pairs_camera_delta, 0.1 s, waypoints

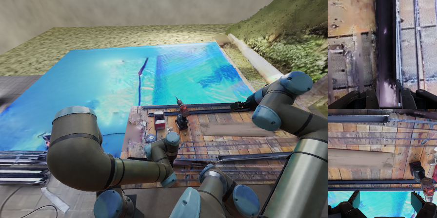R 403 4 693, -1 27 96, -100 3 -2, 88. L 47 368 906, 0 69 72, 6 -72 69, 33. Camera 928, -1 -69 -72

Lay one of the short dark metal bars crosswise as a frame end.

L: position x=-5 y=-9 z=-8 rotation rx=+0.1 ry=+0.5 rz=+0.1 grip=-33
